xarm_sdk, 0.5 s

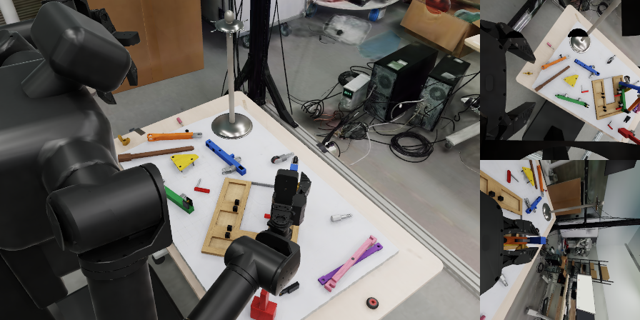R 501 -72 165, 70 67 -27, 69 -73 -1, 34. L 251 436 216, 10 -22 -97, -83 -56 5, 108. Camera -52 -630 977, 40 59 -70, 83 -56 0
right.set_servo_cartesian([501.3, -71.8, 164.7, -178.0, -74.6, 41.5])
right.set_gripper_position(267)
left.set_servo_cartesian([250.7, 435.6, 215.7, 177.3, -13.9, -55.5])
left.set_gripper_position(850)

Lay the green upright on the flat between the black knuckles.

right.set_servo_cartesian([469.2, -101.1, 176.7, -178.1, -74.7, 41.8])
right.set_gripper_position(277)
left.set_servo_cartesian([249.2, 386.3, 185.8, 177.8, -17.3, -59.7])
left.set_gripper_position(552)
